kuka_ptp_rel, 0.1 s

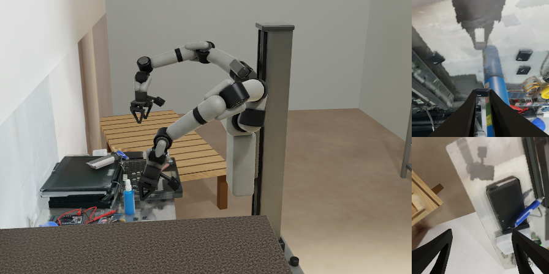R joints -112 52 -109 -70 -1 -62 -56, 428 -294 177, 0 0 -100, 42 91 0, 67. L joints -102 56 -112 -95 -66 -33 -10, 445 254 57, 34 -6 -94, 21 98 1, 16. Torso joints 309. Base. Camera 458 1825 855, -14 -93 -34, -99 15 0

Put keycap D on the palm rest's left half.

R: GRIP(68.2)
L: PTP_REL {A1 0.00, A2 0.09, A3 0.02, A4 -0.01, A5 0.24, A6 -0.16, A7 0.00}
L: GRIP(12.3)
